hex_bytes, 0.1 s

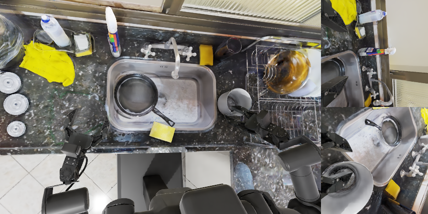R 513 818 69, -44 77 47, 70 -3 71, 55. L -127 727 65, 24 26 93, 97 0 -25, 108. Camera 906, 18 98 10, 98 -19 0

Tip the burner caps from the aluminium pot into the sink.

7F87FB81480080080087E800800800800800800000
